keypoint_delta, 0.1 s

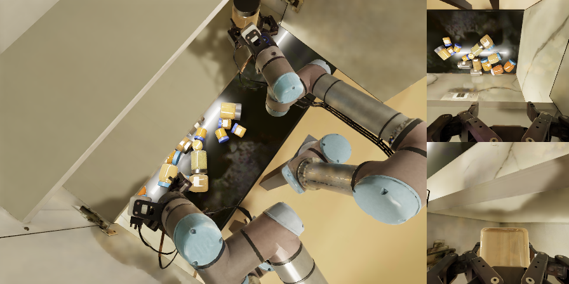R 97 733 594, -36 18 92, -93 2 -37, 81. L -141 752 47, -40 86 32, -61 1 -79, 88. Camera 1420, 0 97 25, 100 0 0

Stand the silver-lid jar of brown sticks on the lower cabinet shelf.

R501500510466502485539498516
